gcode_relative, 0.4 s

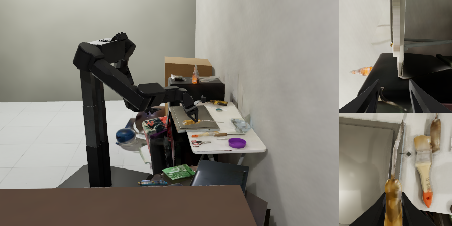R 518 69 191, 36 22 -91, 55 -84 2, 22. L 169 388 128, 94 35 0, 0 0 -100, 43. Camera 1000 -1660 884, -33 88 -34, 94 35 0

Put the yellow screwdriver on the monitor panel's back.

T1 G91 G1 X-30.2 Y35.5 Z2.2 A0.0 B0.0 C0.9 S0.0
T2 G91 G1 X0.0 Y0.0 Z0.0 A0.0 B0.0 C0.0 S45.3
